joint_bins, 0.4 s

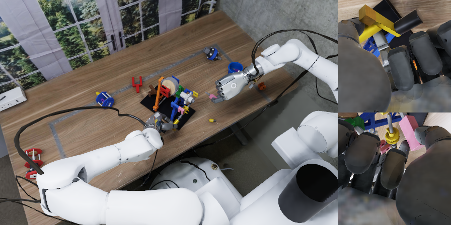R joints -74 -73 20 -117 -84 63 -38, 367 -200 193, 49 26 -83, -9 -93 -35, 13, tips -53 -143 232, -53 -165 234, -24 -130 145, -1 -129 144, 15 -131 138. L joints -41 56 135 -135 -58 27 36, 391 1 110, -30 -61 -73, 86 16 -49, 15, tips -52 156 219, -53 180 219, -26 152 124, -7 162 127, 13 158 114. Camera -15 290 1093, 42 -27 -87, -54 -84 0

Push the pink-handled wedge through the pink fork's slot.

128 128 128 128 128 128 128 0 128 128 128 128 128 128 128 128 128 128 128 128 128 128 128 127 123 122 129 118 133 130 0 128 128 128 128 128 128 128 128 128 128 128 128 128 128 128
